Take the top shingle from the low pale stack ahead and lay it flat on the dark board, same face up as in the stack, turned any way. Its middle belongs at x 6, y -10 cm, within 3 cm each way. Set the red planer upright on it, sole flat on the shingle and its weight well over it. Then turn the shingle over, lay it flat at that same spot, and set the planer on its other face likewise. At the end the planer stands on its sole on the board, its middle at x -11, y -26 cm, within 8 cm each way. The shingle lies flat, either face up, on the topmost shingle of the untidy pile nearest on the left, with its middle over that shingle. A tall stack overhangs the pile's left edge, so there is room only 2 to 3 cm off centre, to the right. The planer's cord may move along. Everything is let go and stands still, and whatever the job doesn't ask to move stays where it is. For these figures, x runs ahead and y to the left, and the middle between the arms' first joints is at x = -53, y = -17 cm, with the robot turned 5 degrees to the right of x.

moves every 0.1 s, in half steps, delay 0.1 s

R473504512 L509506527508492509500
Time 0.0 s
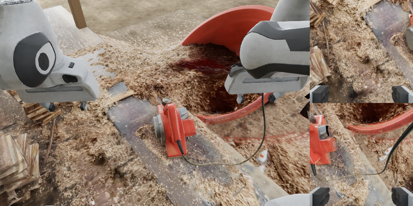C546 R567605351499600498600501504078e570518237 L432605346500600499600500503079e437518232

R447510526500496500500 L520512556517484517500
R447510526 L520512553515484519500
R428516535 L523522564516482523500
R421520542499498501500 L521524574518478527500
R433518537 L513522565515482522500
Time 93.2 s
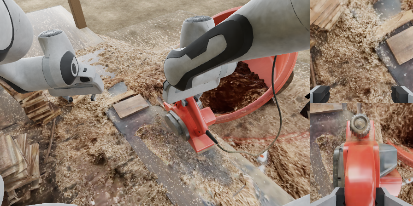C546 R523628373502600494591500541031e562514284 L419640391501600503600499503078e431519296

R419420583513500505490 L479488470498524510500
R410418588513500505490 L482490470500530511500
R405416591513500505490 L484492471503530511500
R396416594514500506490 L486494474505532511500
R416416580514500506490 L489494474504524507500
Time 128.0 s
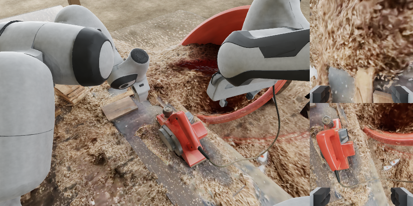C546 R555608354500600500595500530076e572516243 L463665435476589539547546425078e449549330

L503520511
L503512509
L500506506
L497504503
L490500498
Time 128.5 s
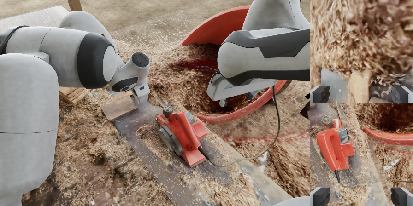C546 R555608354500600500595500530076e572516243 L463669435476589538546545424078e450552332

L486500494
L483498488
L482498484
L478496474
L474492467
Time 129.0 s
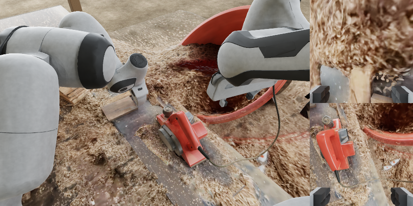C546 R555608354500600500595500530076e572516243 L461670435476589538547545424078e449552332

L470492463
L466492458
L473492463
L480492467
L492464469
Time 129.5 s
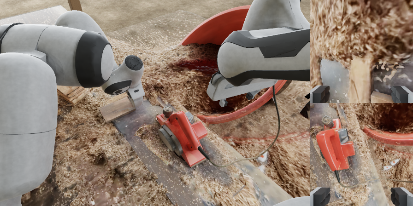C546 R555608354500600500595500530076e572516243 L457670433476589539547546425078e448550331

L499438467
L494434442
L486436416500502500500
L481448399
L477460386
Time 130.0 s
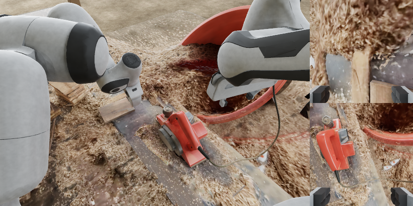C546 R555608354500600500595500530076e572516243 L456665428476589539547546424078e447545327

L475466381499502499500
L479468382
L487472402
L489472413
L493474423
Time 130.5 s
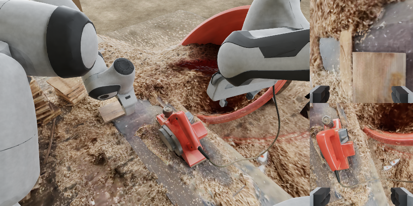C546 R555608354500600500595500530076e572516243 L451662412476590537546544423078e446536320

L495476431
L496476438
L497478445
L500480450502500496500
L500480456
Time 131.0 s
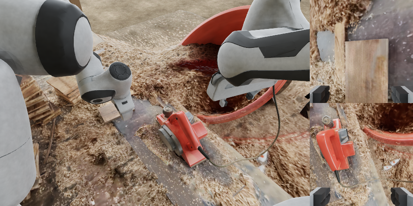C546 R555608354500600500595500530076e572516243 L449660404476590537546544423078e446532315

L501482458
L500482459
L500482459
L502484465
L505484470
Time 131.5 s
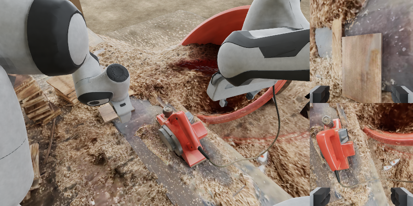C546 R555608354500600500595500530076e572516243 L448660400476590536546543423078e445530313

L505486476
L505486479
L506486480
L506486480
L506488483
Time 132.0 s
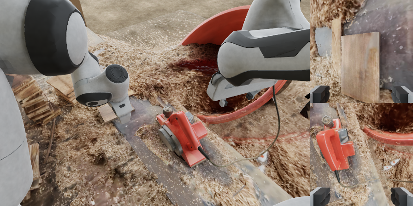C546 R555608354500600500595500530076e572516243 L448659399477590537546543423078e445529312

L505490487
L502494493
hold
hold
L499504501
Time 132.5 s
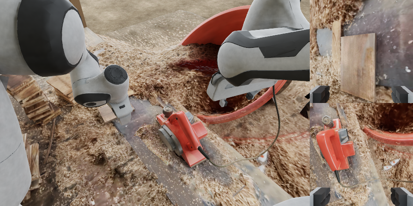C546 R555608354500600500595500530076e572516243 L449657397478590538547544423078e446527310

L500504503
L500504503
L500504503
L500504503
L500504503
L500504503
L500504503
L500504503
L500504503
L500502503
L501502504
L501500504
L501500504
L479514501
L456530495
L438544490
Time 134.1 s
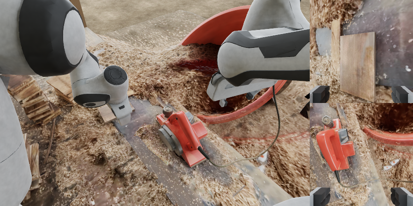C546 R555608354500600500595500530076e572516243 L448658396478590538546544423078e446528311

L431552488
L449556493
L472558499
L494552506
L505546511
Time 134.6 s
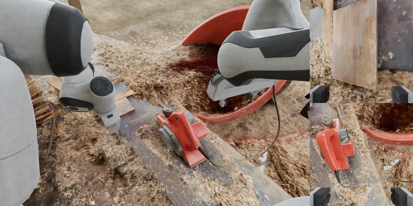C546 R555608354500600500595500530076e572516243 L437667393478590537547543423078e446533317

L510536516
L505528520
L499520523
L497516525
L492510527
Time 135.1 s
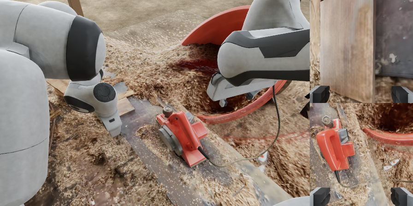C546 R555608354500600500595500530076e572516243 L437674394477590537546543423078e448538322

L489504529
L485502531
L484500532
L481500532
L481500532
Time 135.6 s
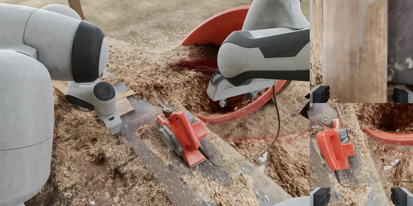C546 R555608354500600500595500530076e572516243 L435675398477590538547544423078e448541324

L485500525
L491500517
L494492514
L495486513
L495476513
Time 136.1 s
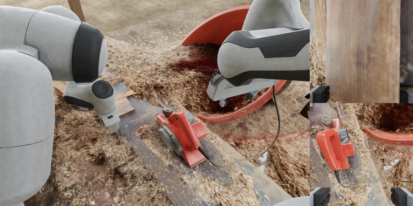C546 R555608354500600500595500530076e572516243 L434675400478590537546543423078e448542325

L494468511
L493458513
L493446513
L490438512
L487432515507498504500
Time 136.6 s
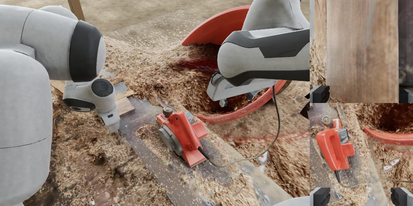C546 R555608354500600500595500530076e572516243 L435674400479591536546542422078e447541324

L484440512506496506500
L483450514507496507500
L483460514504496507500
L481468512504496507500
L481472512504496507500
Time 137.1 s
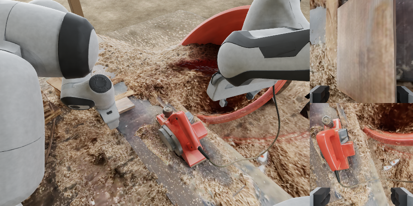C546 R555608354500600500595500530076e572516243 L435669401480590538546543422079e445537322

L483474511504496507500
L483474511504496507500
L483474511504496507500
L483476511504496507500
L483478511503496506500
L483480511503496506500
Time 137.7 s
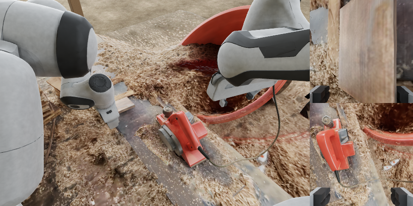C546 R555608354500600500595500530076e572516243 L435668401480590538546543423079e445537321

L483482511503496506500
L483482511501496507500
L483484511501496507500
L486480511503496506500
L487476512504496507500
L488470514507496507500
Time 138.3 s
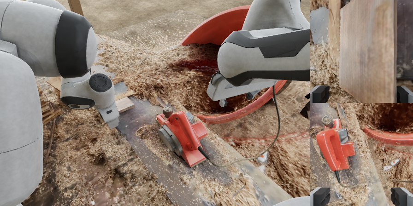C546 R555608354500600500595500530076e572516243 L435668401479590538546543423079e445536321

L491466514510496510500
L493464515511496512500
L497462517514496512500
L501464518517498512500
L502466517518498513500
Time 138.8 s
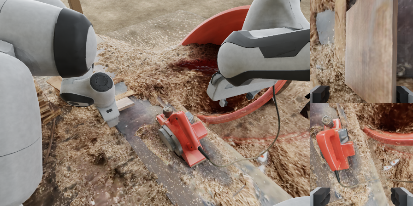C546 R555608354500600500595500530076e572516243 L435665401477588541545547424079e446535319

L504468518519498515500
L505468517522496515500
L505470517521496513500
L505470514520498512500
L505476511515498507500
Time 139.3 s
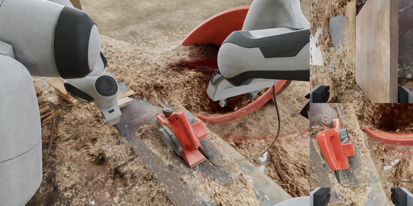C546 R555608354500600500595500530076e572516243 L435661403470582549542558430079e448533317

L504482507511498506500
L504488504507498504500
L506490503
L507492502
L506492500
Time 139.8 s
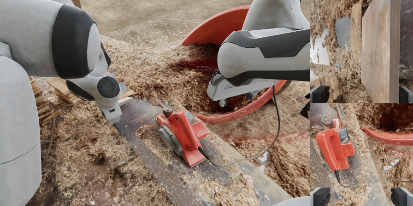C546 R555608354500600500595500530076e572516243 L435659404468579552541561432079e449532316

L506494500
L506496497
L504498496
L500500494
L499500493
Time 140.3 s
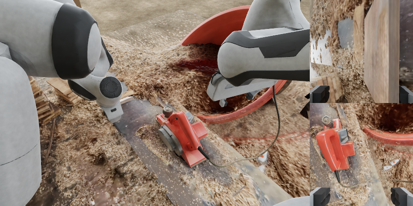C546 R555608354500600500595500530076e572516243 L436658405467578554540563434079e449532315

L499500493
L499500493
L499500496
hold
hold
